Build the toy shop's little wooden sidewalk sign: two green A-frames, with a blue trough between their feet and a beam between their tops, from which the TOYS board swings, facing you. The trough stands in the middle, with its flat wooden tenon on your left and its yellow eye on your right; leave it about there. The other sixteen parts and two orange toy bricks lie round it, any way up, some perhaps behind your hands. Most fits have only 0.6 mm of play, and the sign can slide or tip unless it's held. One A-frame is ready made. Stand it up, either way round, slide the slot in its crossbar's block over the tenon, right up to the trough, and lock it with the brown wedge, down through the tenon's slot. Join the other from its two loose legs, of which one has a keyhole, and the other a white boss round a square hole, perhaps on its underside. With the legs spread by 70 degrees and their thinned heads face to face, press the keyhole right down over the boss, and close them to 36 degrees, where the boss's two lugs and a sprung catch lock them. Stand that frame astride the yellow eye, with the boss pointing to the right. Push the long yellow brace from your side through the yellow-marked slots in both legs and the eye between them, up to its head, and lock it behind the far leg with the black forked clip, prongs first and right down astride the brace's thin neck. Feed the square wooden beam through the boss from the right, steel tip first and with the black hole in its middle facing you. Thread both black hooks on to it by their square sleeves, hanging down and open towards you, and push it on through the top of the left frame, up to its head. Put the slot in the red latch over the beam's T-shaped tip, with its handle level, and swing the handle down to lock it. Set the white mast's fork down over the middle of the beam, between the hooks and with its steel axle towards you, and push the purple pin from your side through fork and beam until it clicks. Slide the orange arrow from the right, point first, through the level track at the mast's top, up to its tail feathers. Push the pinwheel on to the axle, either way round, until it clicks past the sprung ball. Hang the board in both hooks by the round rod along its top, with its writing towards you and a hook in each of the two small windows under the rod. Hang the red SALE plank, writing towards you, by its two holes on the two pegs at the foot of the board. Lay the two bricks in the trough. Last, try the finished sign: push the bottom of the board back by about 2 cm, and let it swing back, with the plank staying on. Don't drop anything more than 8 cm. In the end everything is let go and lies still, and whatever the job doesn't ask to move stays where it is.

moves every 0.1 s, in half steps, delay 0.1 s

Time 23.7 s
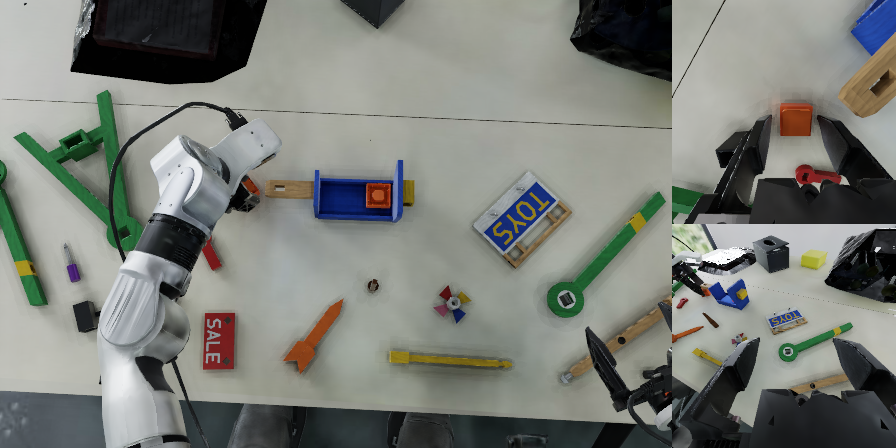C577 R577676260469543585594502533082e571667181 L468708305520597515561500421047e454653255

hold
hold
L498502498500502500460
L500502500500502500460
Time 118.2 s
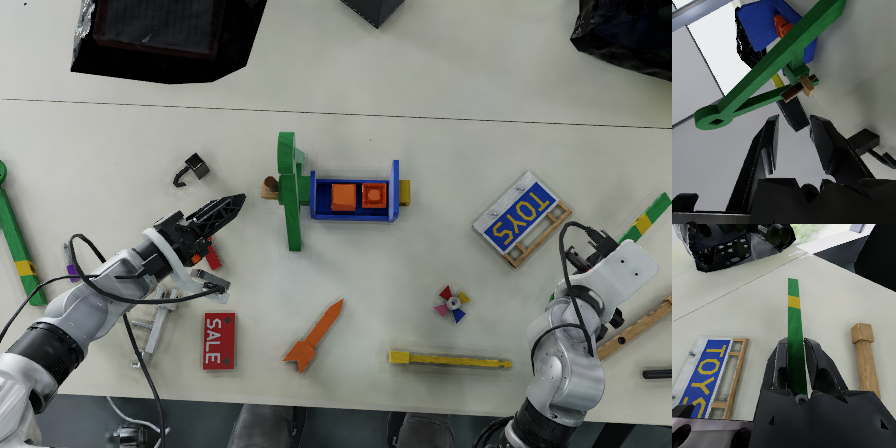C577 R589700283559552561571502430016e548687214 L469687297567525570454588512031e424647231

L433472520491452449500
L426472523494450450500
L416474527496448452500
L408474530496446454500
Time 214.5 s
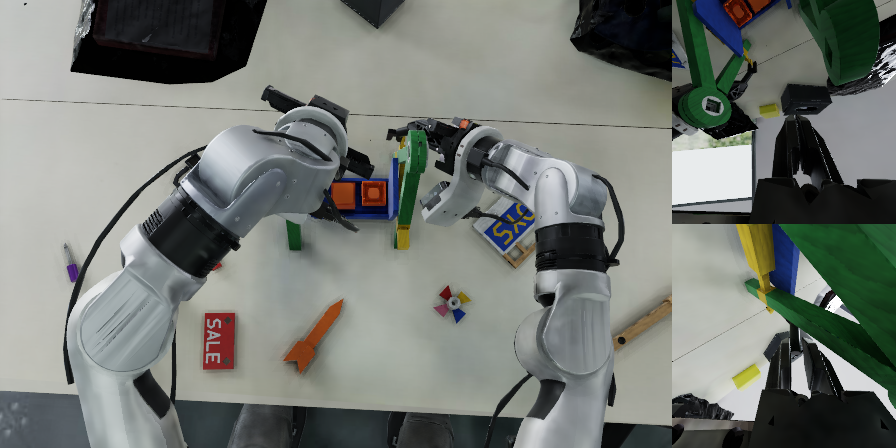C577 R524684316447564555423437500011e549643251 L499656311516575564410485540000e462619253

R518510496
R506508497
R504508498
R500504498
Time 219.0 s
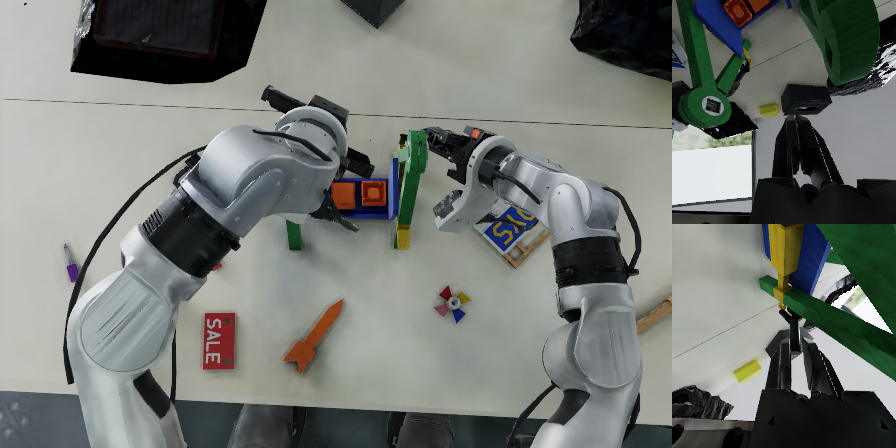C577 R527686315448562559421439495011e556645248 L499656311516575564410485540000e462619253

R494490503
R496490502
R496492502
R498498500
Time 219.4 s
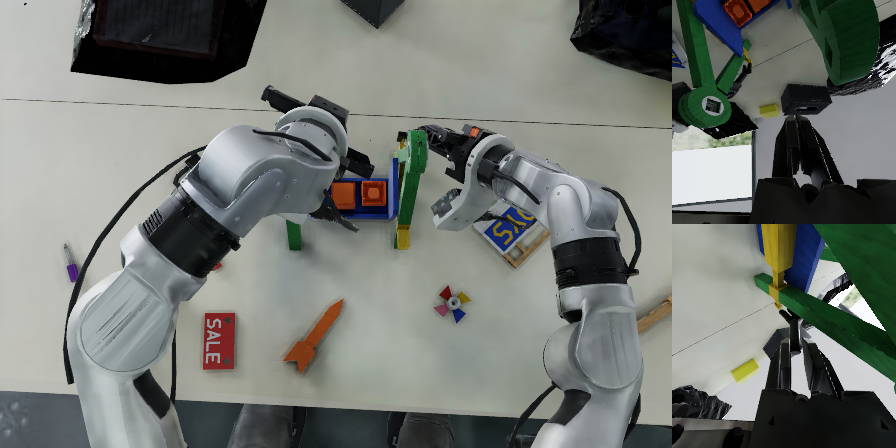C577 R527685315447561559422438494011e557645248 L499656311516575564410485540000e462619253

hold
hold
hold
hold
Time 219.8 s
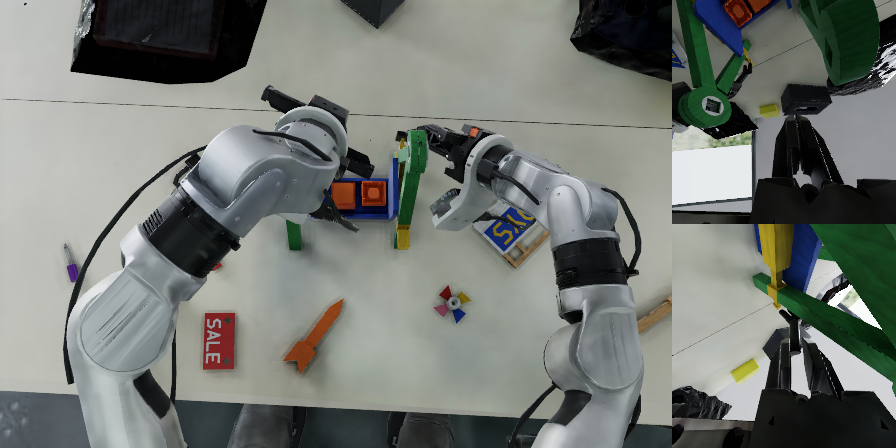C577 R526685315447560559422437494011e557645247 L499656311516575564410485540000e462619253

hold
R500504502
R500508502
R500512502
R504514502
R502518502
R502520502
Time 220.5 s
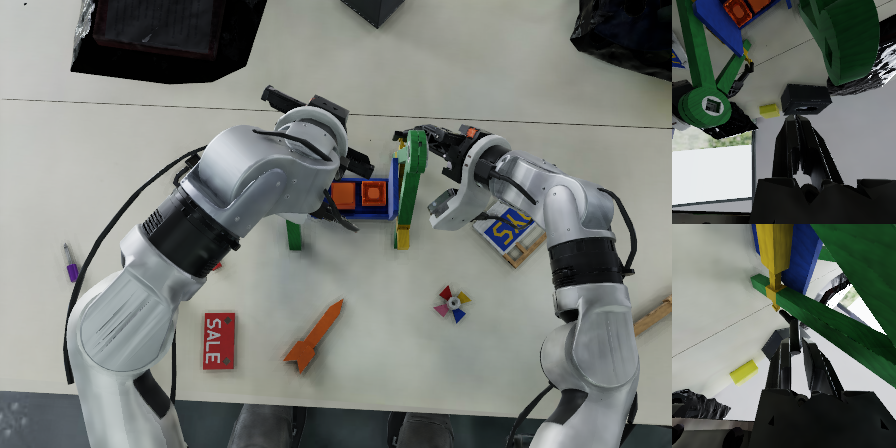C577 R526686316446560559423437493011e556646248 L499656311516575564410485540000e462619253

R504522502
R506522501
R506520499
R506516497
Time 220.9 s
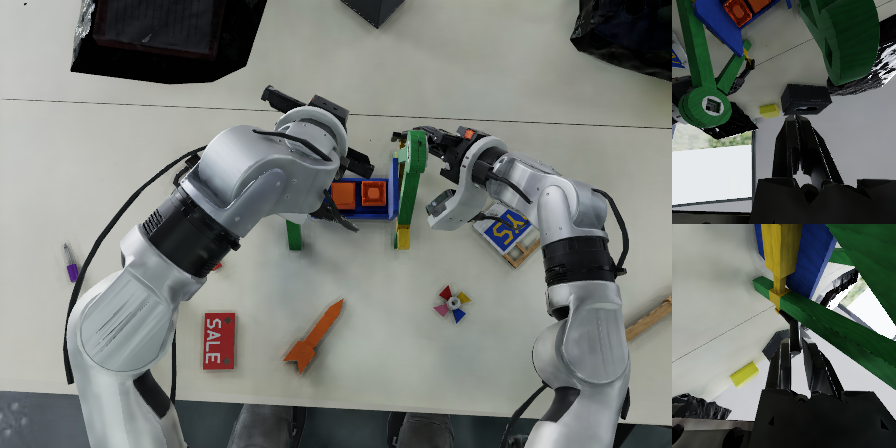C577 R525688316445559560423436493011e554647248 L499656311516575564410485540000e462619253

R506514495
R508516495495500494490
R508514497495500494490
R508516495495500494490
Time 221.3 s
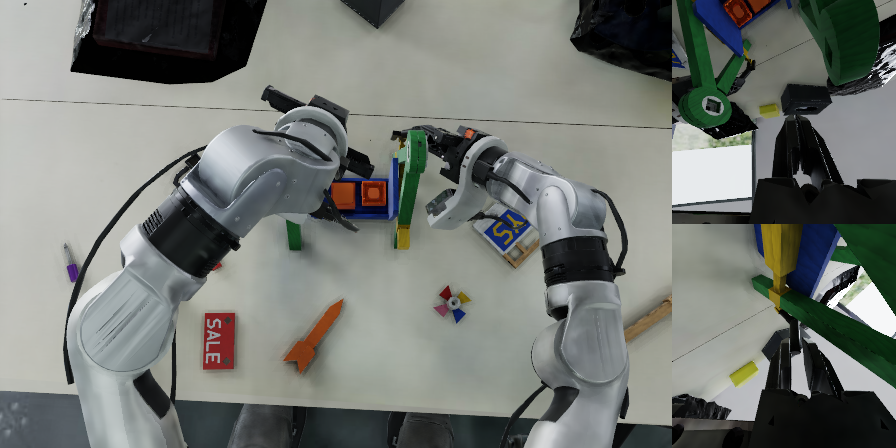C577 R525688317445558560424436493011e554647248 L499656311516575564410485540000e462619253

R504514496
R504512496
R506512495
R500500500500500500490
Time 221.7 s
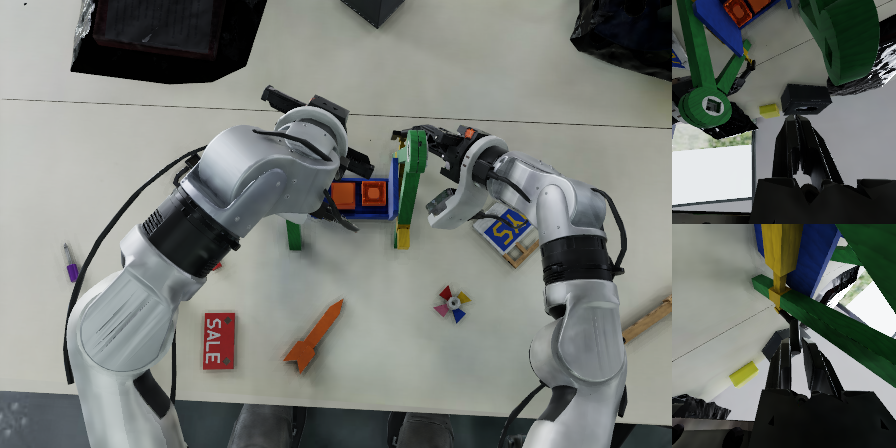C577 R525688317445558560424436492011e554647249 L499656311516575564410485540000e462619253

R500500500
hold
hold
R506494495
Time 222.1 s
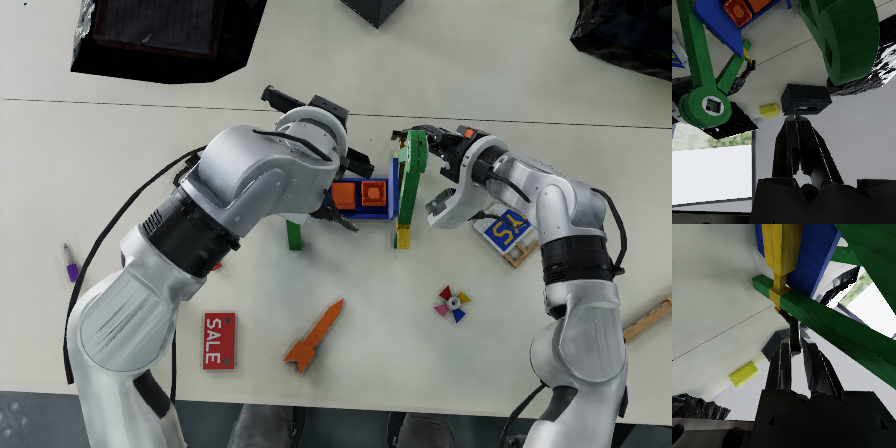C577 R525688317445558560423436492011e554647249 L499656311516575564410485540000e462619253

R507484493496500498490
R503484494
R496486498
R494482505505500506490
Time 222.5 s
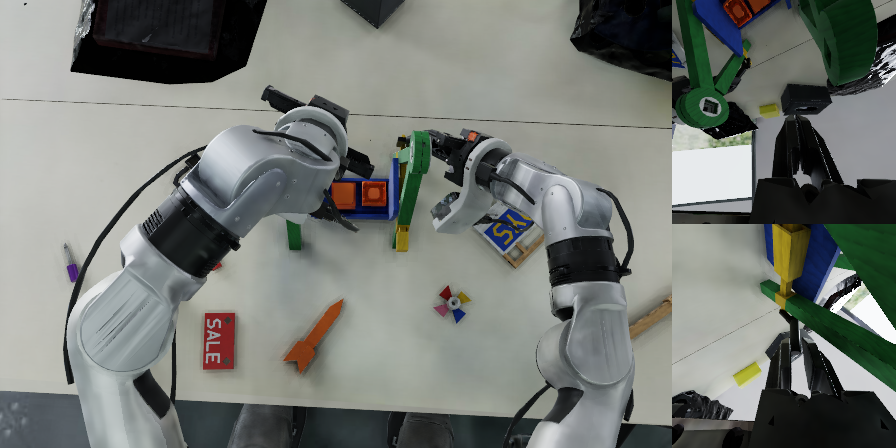C577 R527688315447562558421439494011e555646248 L499656311516575564410485540000e462619253

R495482507505500506490
R497482506504500504490
R497482506504500504490
R492484505504500504490
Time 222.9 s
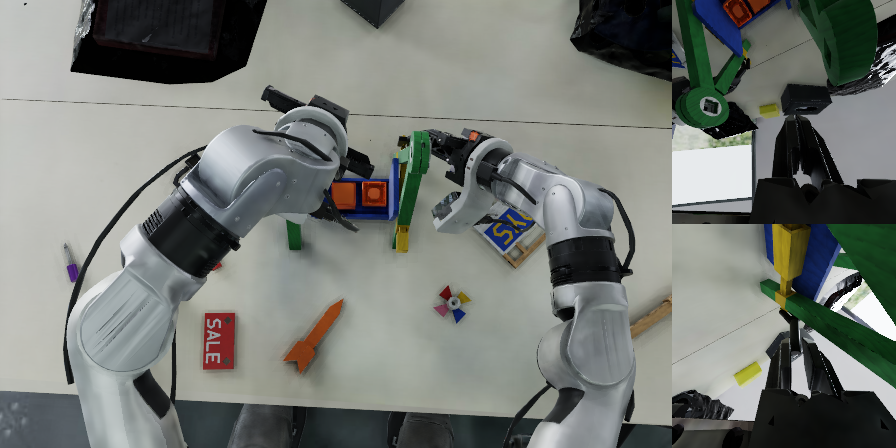C577 R527688315447562558421438495011e555646248 L499656311516575564410485540000e462619253

R494486505
R494490505
hold
hold
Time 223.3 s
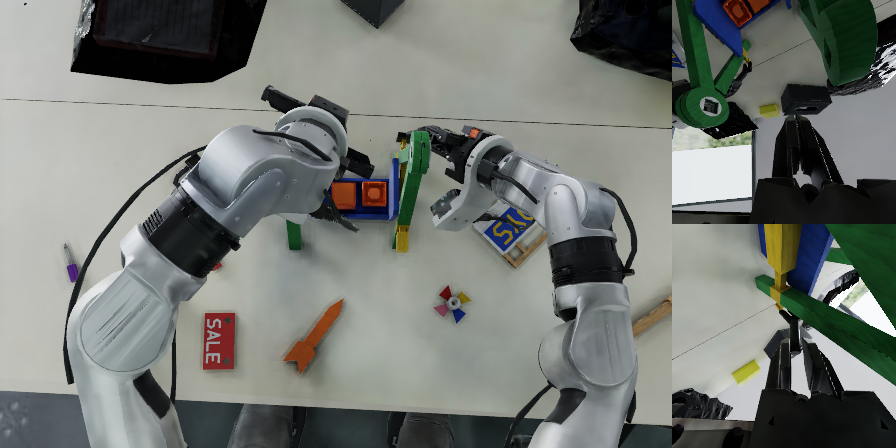C577 R527686316447561559422437494011e556646248 L499656311516575564410485540000e462619253

hold
R496496500502500502490
R494494501504502502490
R494494499
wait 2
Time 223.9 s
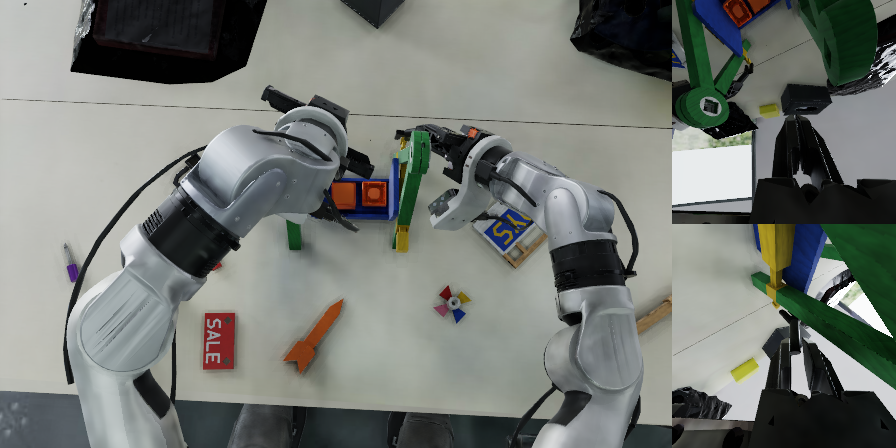C577 R526685316447559561423437493011e557646247 L499656311516575564410485540000e462619253

hold
R504504500
R502502500
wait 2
R506504497496502498490
R508506495494504497490
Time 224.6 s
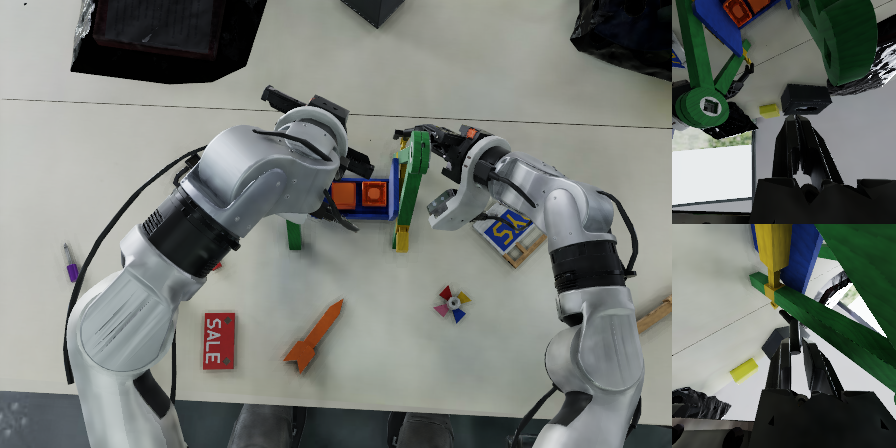C577 R526685316447559561423437493011e557646247 L499656311516575564410485540000e462619253

R506506495494502499490
R502504498
R500506498
R500504500
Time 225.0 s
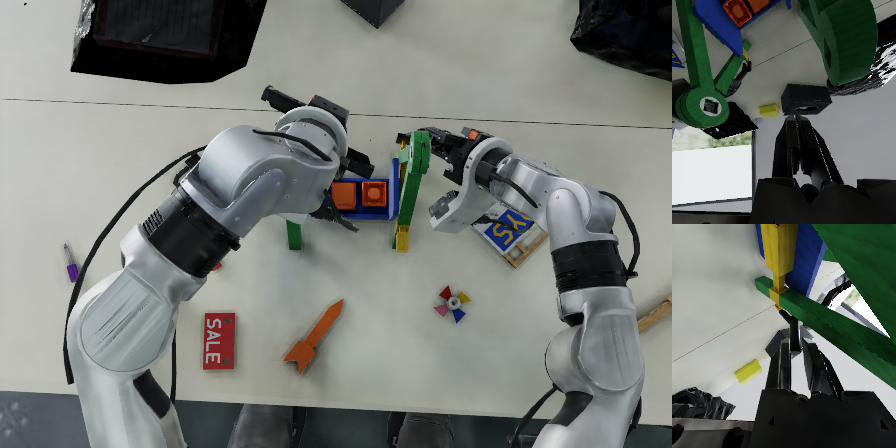C577 R527686315448561560422437496011e557646247 L499656311516575564410485540000e462619253

R500510500
R500514500
R500516502
R502518502
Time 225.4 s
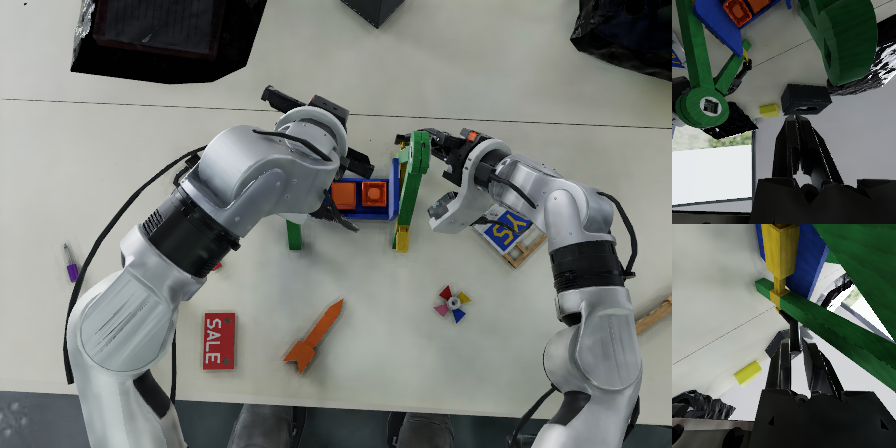C577 R526687315447561560423437496011e557647247 L499656311516575564410485540000e462619253

R502518502
R504516500
R504514498497500494490
R506514495497500494490
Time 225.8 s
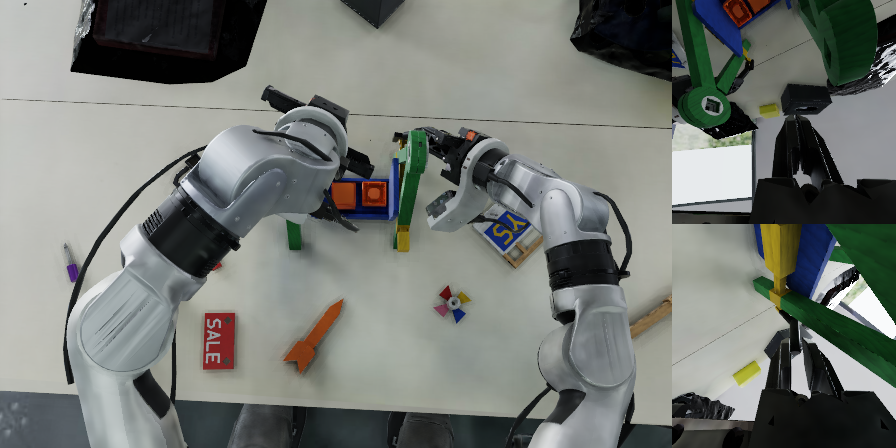C577 R526688316446559560424436495011e556647248 L499656311516575564410485540000e462619253

R506514495497500494490
R506514495497500494490
R506514495497500494490
R506512495
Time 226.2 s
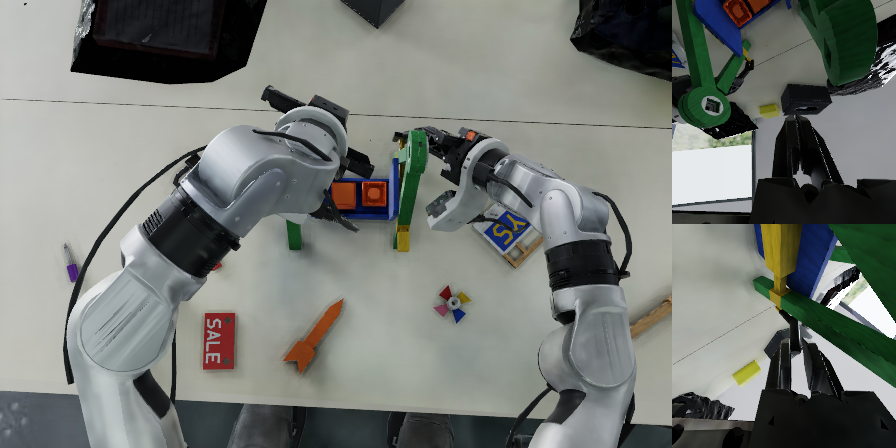C577 R526688316446559561424436495011e556647248 L499656311516575564410485540000e462619253

R500500500500500500490
hold
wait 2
R499494494498500498490
R501486490496500496490
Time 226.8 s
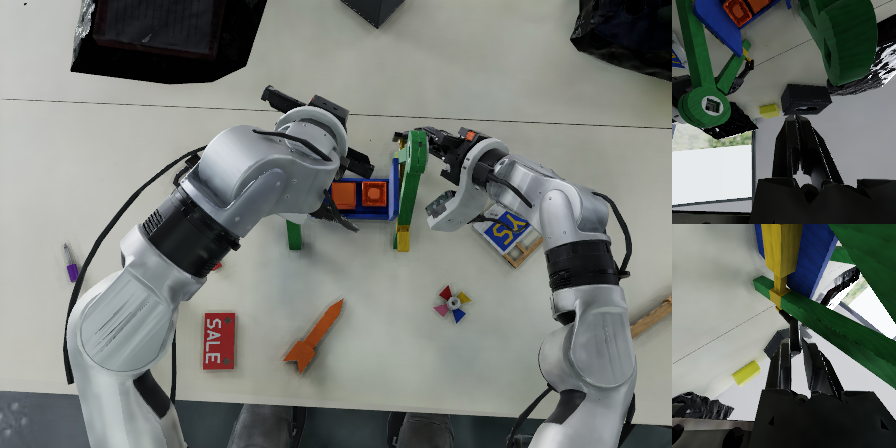C577 R526688316447559561423436495011e556647247 L499656311516575564410485540000e462619253

R501488490
R495486494
R496486500
R496486502
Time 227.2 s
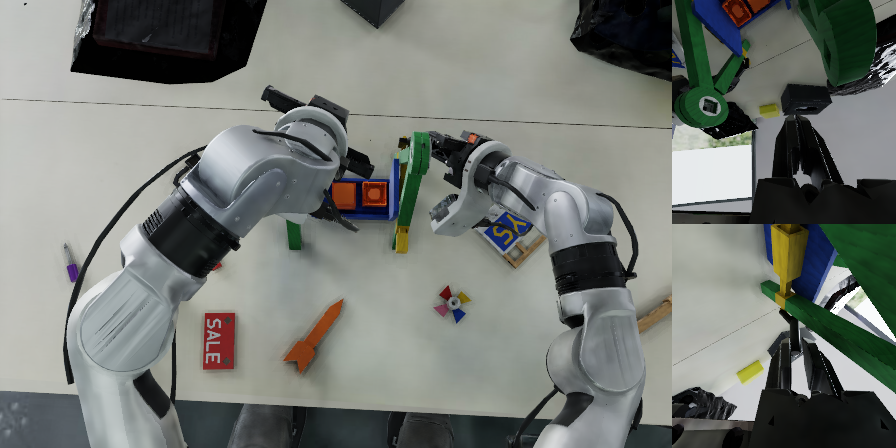C577 R527688314450563559421439497011e558647247 L499656311516575564410485540000e462619253

R494486503
R496486502
R494486505
R496490504
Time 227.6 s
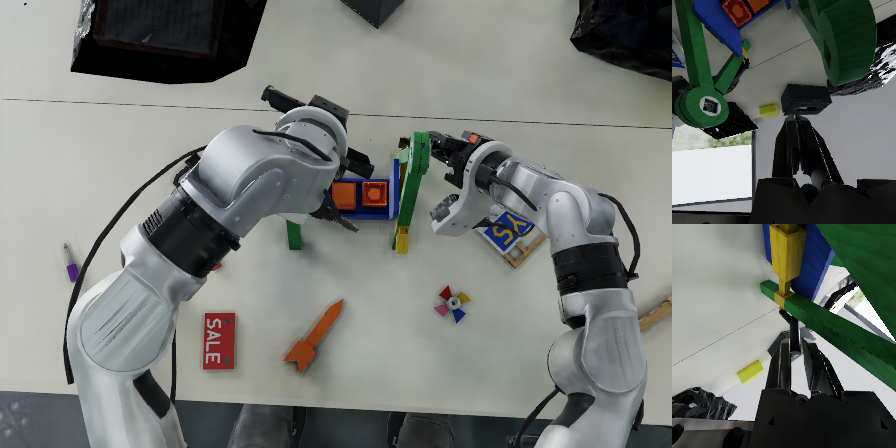C577 R527687314449563559421439497011e558646247 L499656311516575564410485540000e462619253

R496492502
R498496502
R498496502
hold
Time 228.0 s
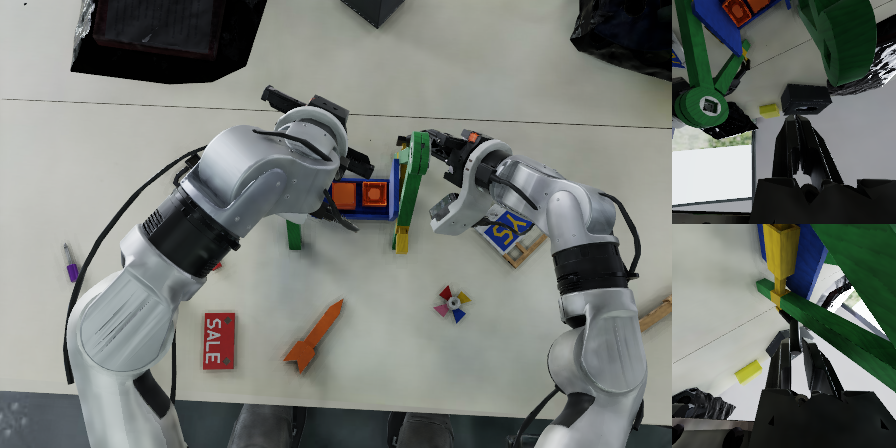C577 R527687315448562559422438496011e558646247 L499656311516575564410485540000e462619253

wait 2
R502502500500502496490
R504502498499504494490
R502500496
R500502496
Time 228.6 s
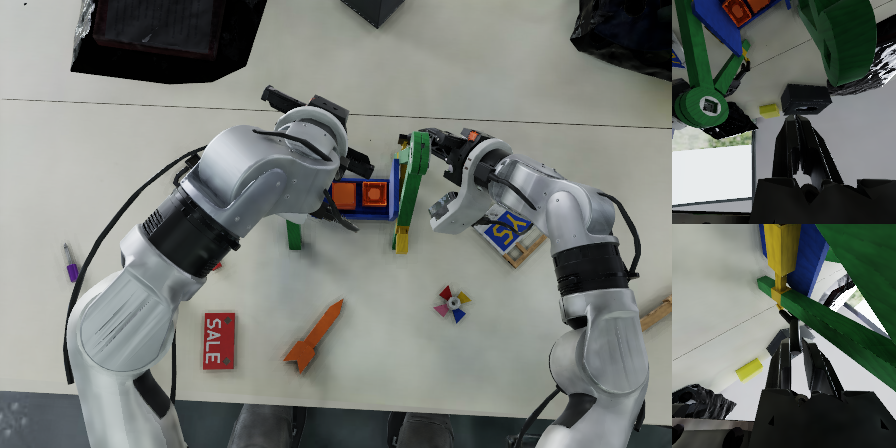C577 R527686315450562560420439497011e558646246 L499656311516575564410485540000e462619253

R500504498
R502504498
R502504498
R502504498
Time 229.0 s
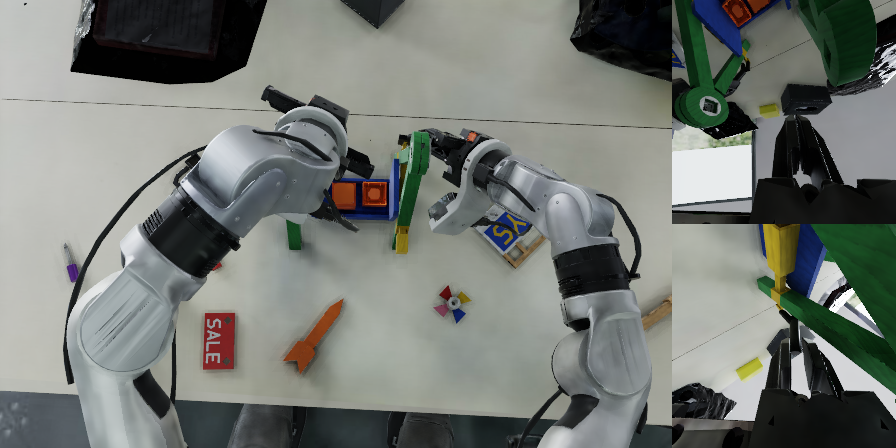C577 R527686315451563561420440497011e559646246 L499656311516575564410485540000e462619253

hold
hold
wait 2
R500502498
R502502496
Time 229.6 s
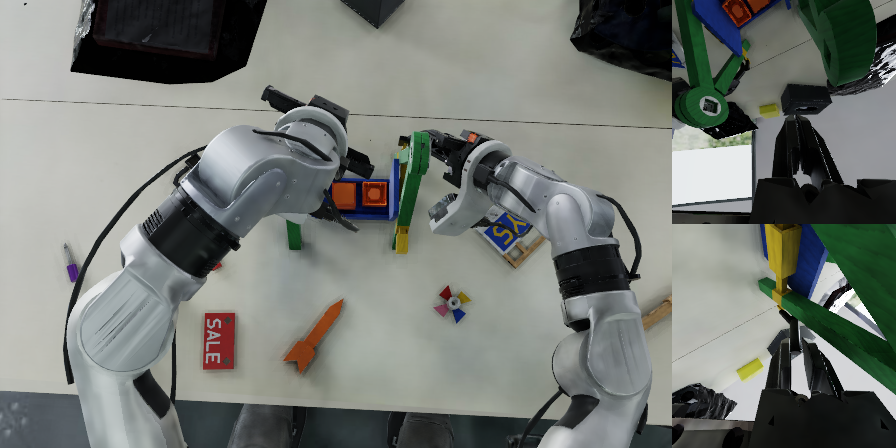C577 R527686314451563560420440498011e559646246 L499656311516575564410485540000e462619253

R500502498
hold
R498502502
hold
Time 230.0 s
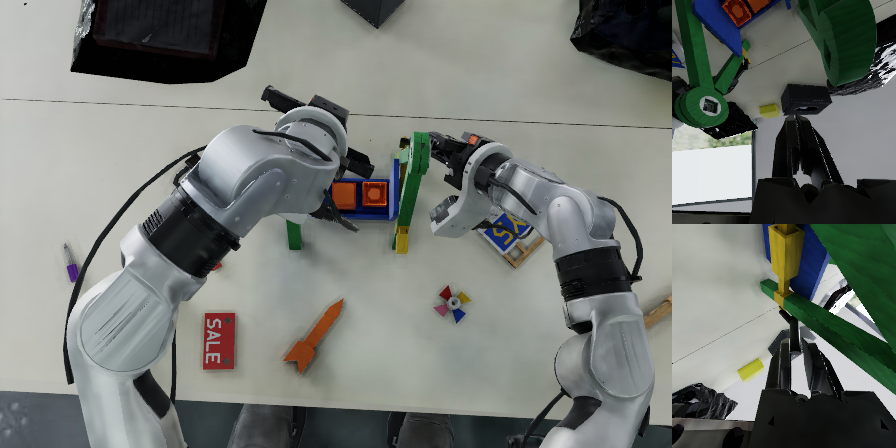C577 R527687314451563560420440498011e560647246 L499656311516575564410485540000e462619253

R500508502
R500512502
R502518502
R502520502
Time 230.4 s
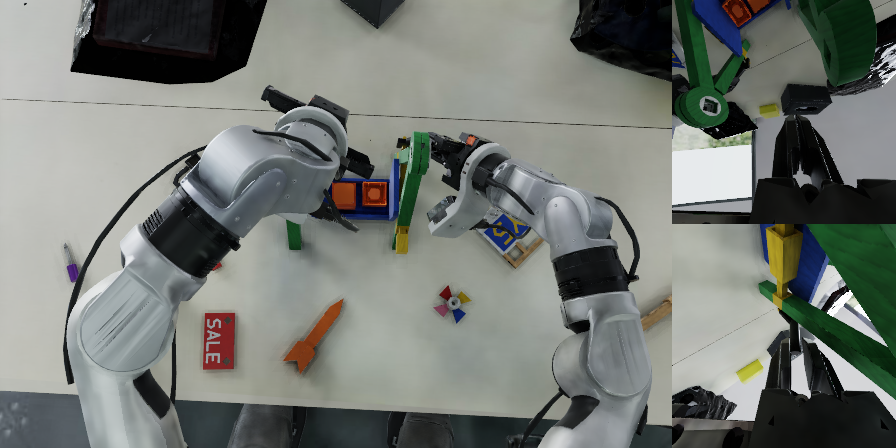C577 R527688314450562560421439497011e559647246 L499656311516575564410485540000e462619253

R502516502
R502512500
R502510500
R502510498
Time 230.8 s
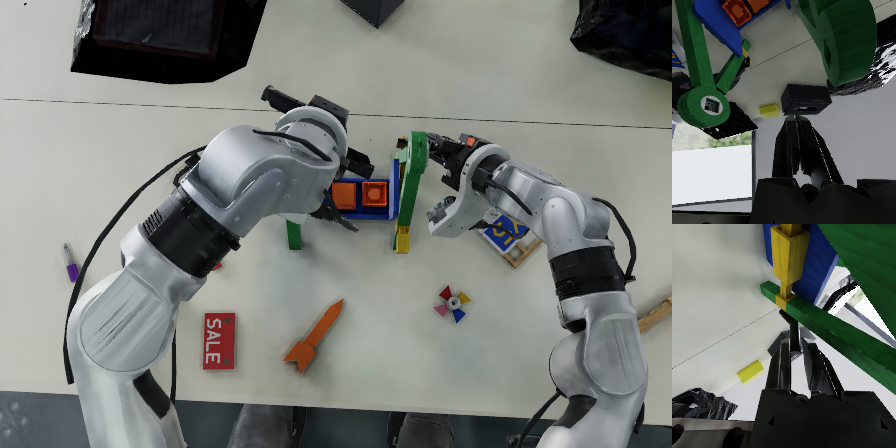C577 R527689314450562561421439497011e559648246 L499656311516575564410485540000e462619253

R504510498
R502510498
R504510498
R504510498
R502508498
R504510498
R502502498
R502494498
R502486498
R500480498
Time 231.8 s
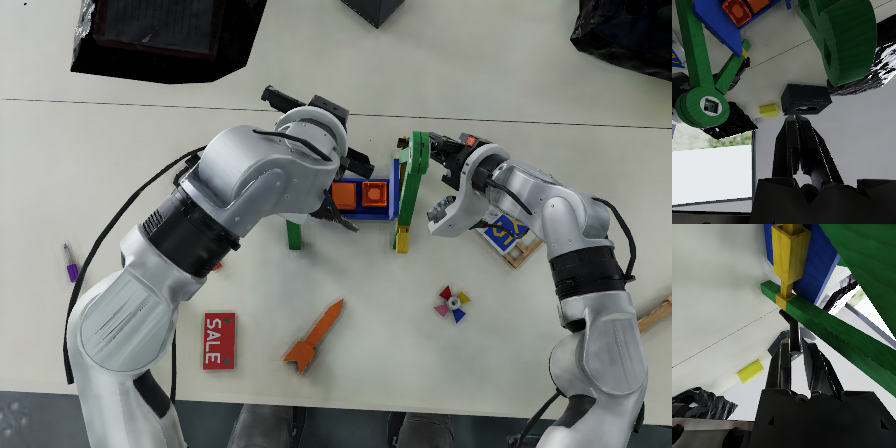C577 R527689314450562561420440497011e559648246 L499656311516575564410485540000e462619253

R500482500
R500484502
R500488502
R500488502
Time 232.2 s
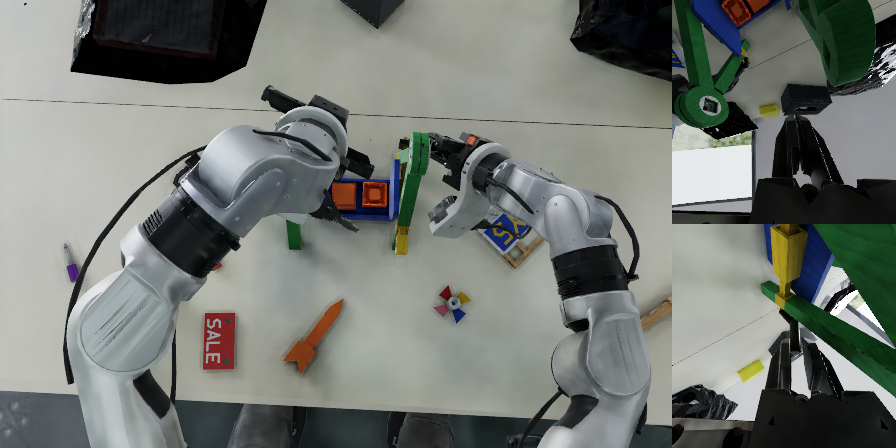C577 R527688314451564560420441498011e559647246 L499656311516575564410485540000e462619253

R500488502
R500490502
R496492502
R496494502
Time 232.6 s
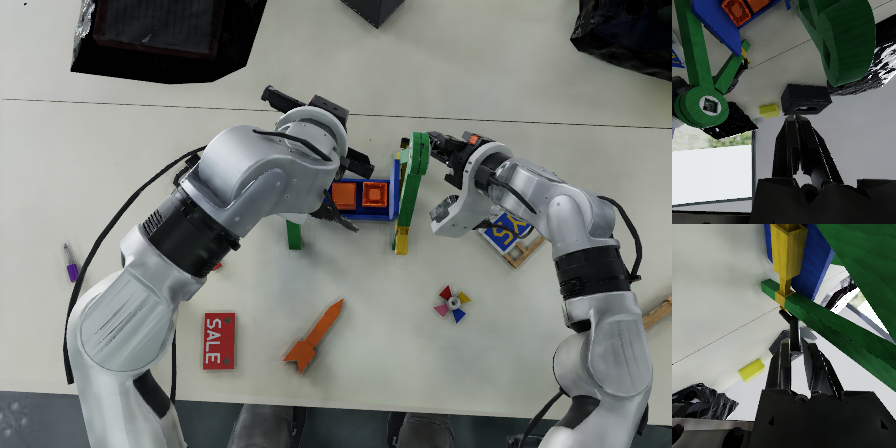C577 R528687314451563560420440498011e559647246 L499656311516575564410485540000e462619253

R498496500
hold
hold
hold
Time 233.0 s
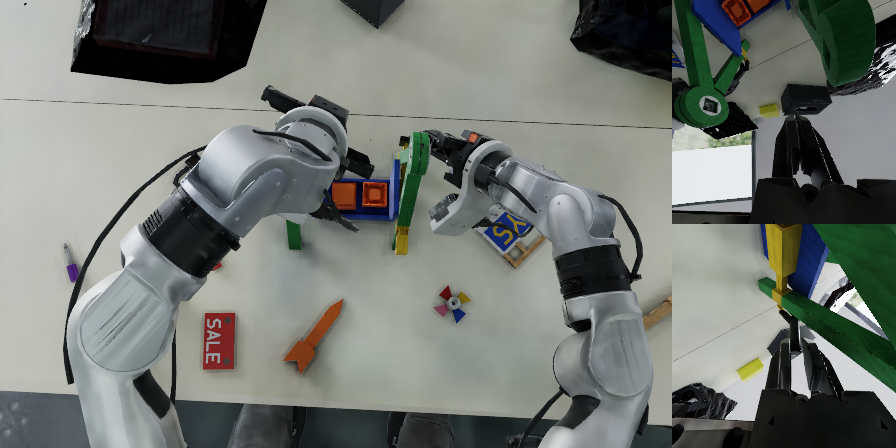C577 R527686314451563560420440498011e559647246 L499656311516575564410485540000e462619253

hold
R500502500500502502490
R502504498502504502490
R502504500
hold
R498504502
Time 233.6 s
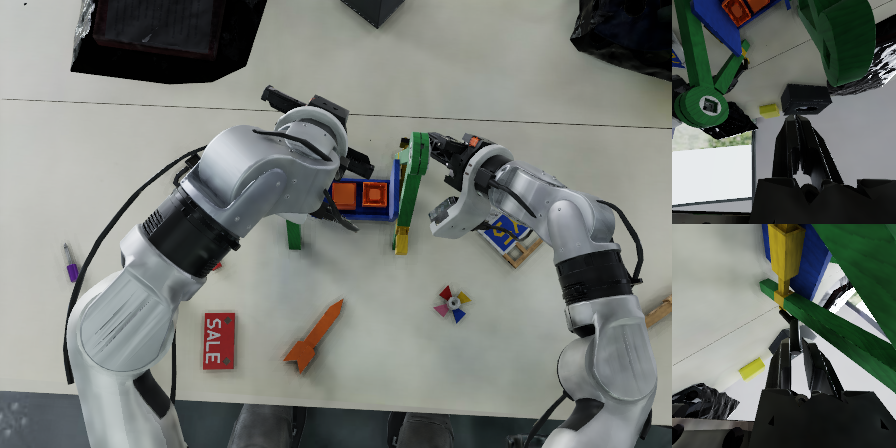C577 R528687314451562562421439498011e561647245 L499656311516575564410485540000e462619253

R500512502
R500516502
R504522502
R506518501
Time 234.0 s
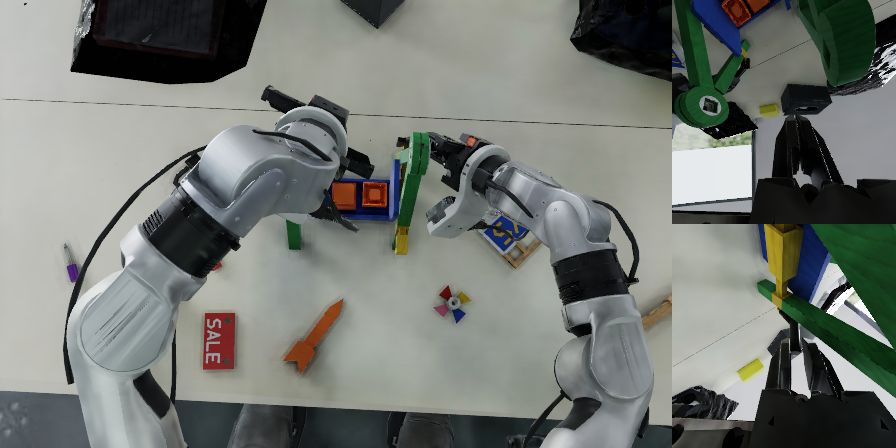C577 R527688314450561562421438498011e560648245 L499656311516575564410485540000e462619253

R504512500
R504510500
R504510498
R504510500
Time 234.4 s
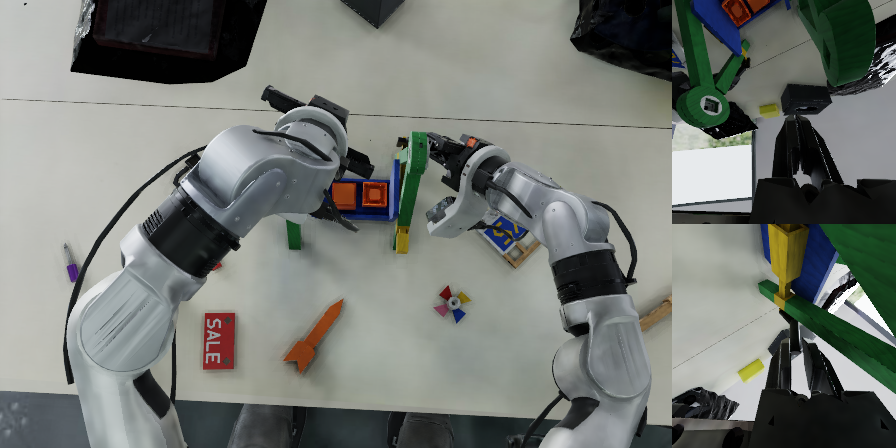C577 R527689315450560562422438497011e560648245 L499656311516575564410485540000e462619253

R504510500
R504510498
R502508498
R502508498
R504508498
R500500500500500500490
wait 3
R500490496
R497478494498500498490
R500480496
R498482498
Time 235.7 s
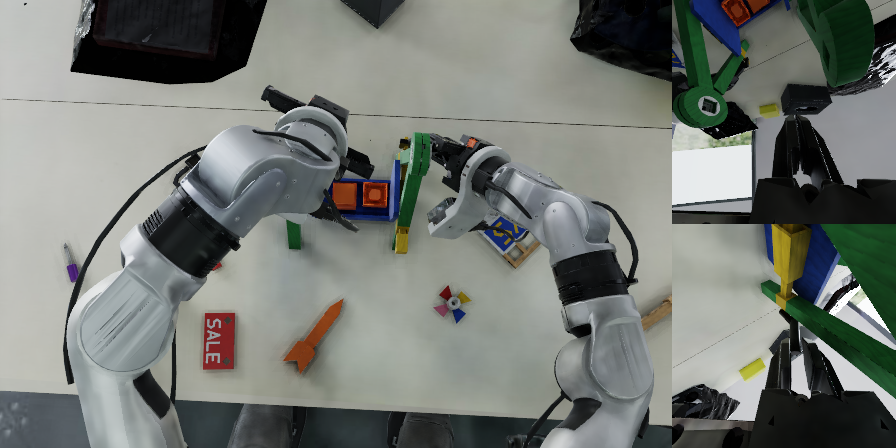C577 R528688314452563562420440499011e560648245 L499656311516575564410485540000e462619253

R496484500
R496484502
R496486502
R496486502
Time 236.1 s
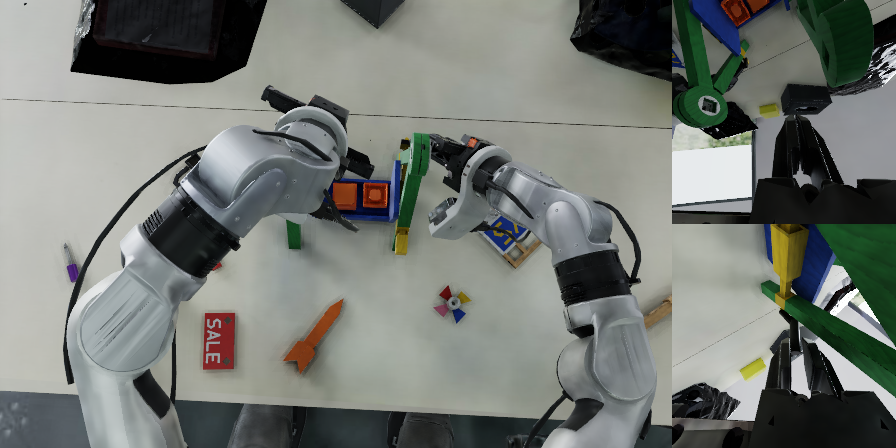C577 R528688314452563561420440499011e561648245 L499656311516575564410485540000e462619253

R496488502
R496490502
R496494502
R498496500
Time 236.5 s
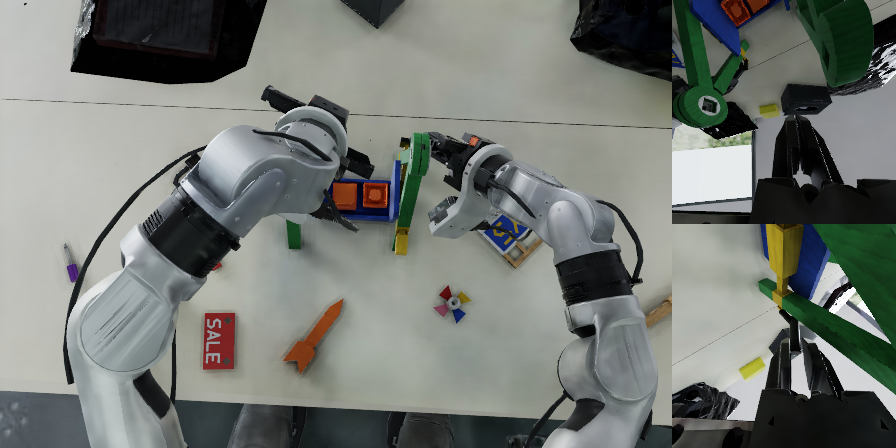C577 R527687314452562562420439499011e561647245 L499656311516575564410485540000e462619253

hold
hold
hold
hold
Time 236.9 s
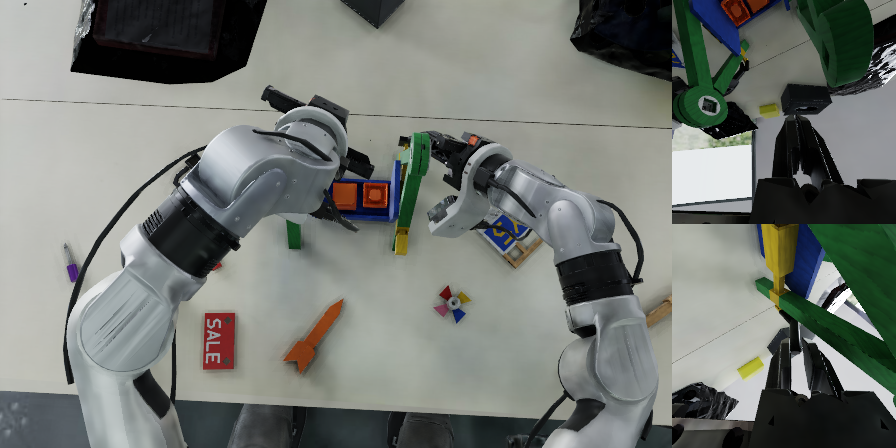C577 R527686314451561562421439498011e561647245 L499656311516575564410485540000e462619253

R498502500
R496500500
R496500500
R496500498
R496500498
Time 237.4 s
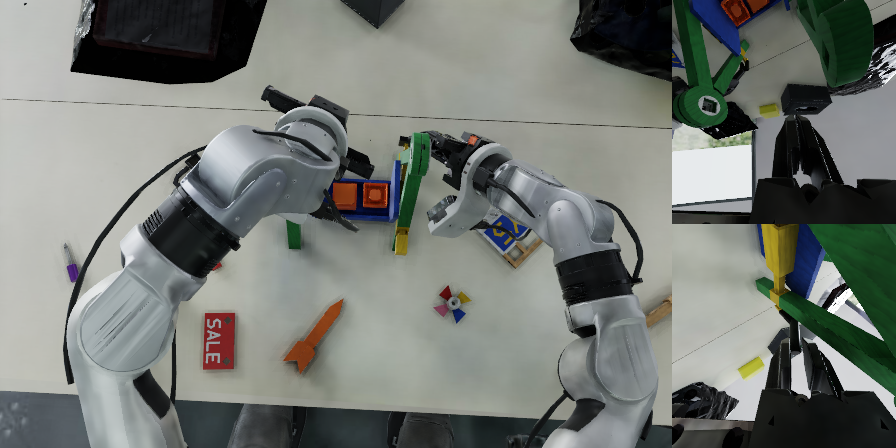C577 R527686314452562562421439498011e561647245 L499656311516575564410485540000e462619253

hold
hold
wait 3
R504500500498502502490
R506500497
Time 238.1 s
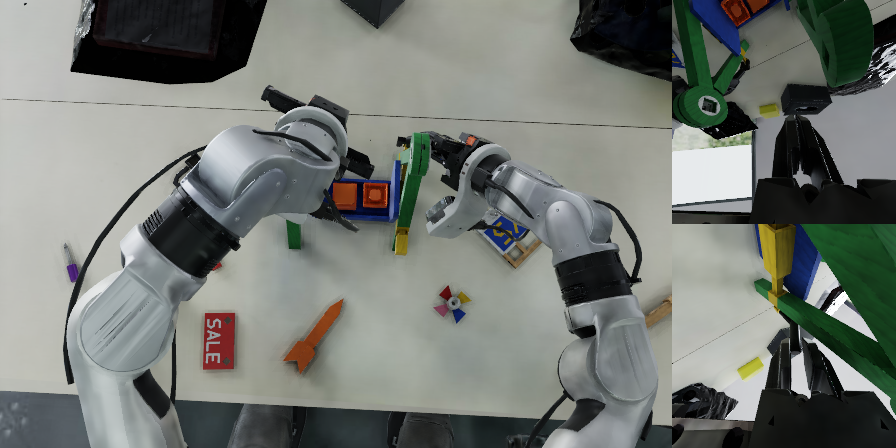C577 R526686314451562562421439498011e561647245 L499656311516575564410485540000e462619253

R506502497
R504506500
R500506500
R500506500
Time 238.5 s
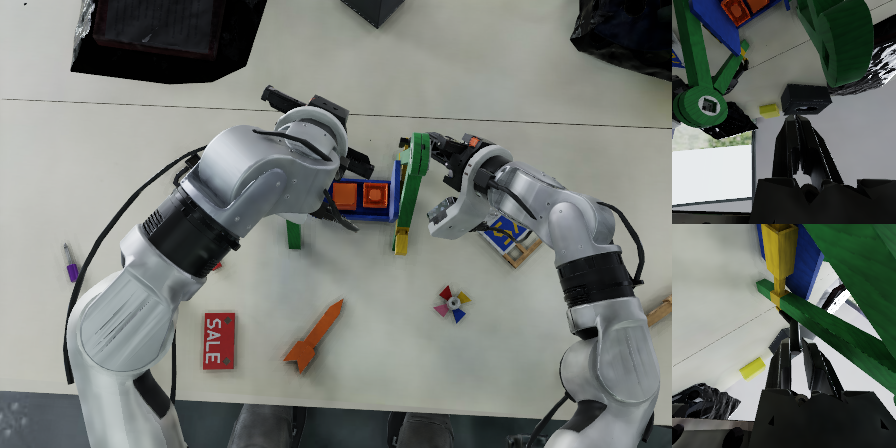C577 R527686314451562562421438499011e561648245 L499656311516575564410485540000e462619253

R502510502
R502514502
R502518502
R504520502
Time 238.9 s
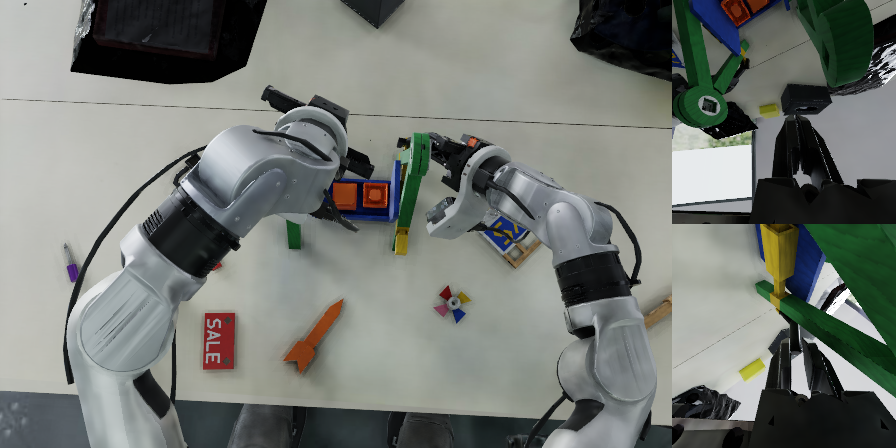C577 R527687314451561562422438499011e561648245 L499656311516575564410485540000e462619253

R504518500
R504514500
R502510498
R502510498
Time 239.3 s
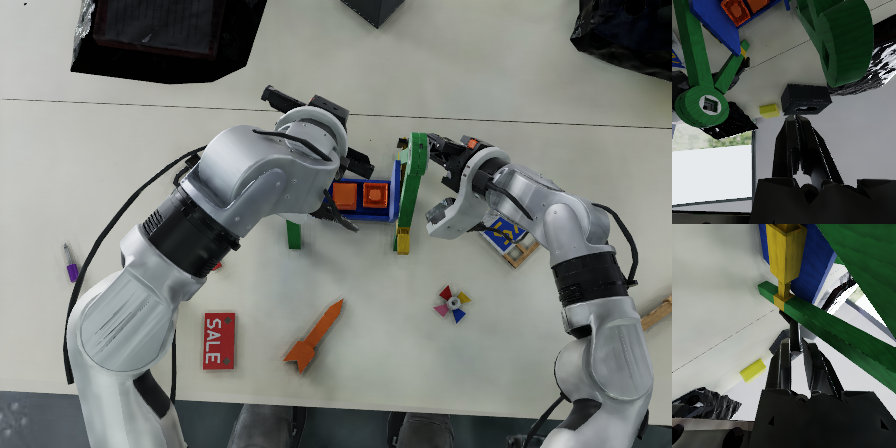C577 R527689314450560562422437499011e560649245 L499656311516575564410485540000e462619253

R502510498
R502510498
R502510498
R502510498
R500500500500500500490
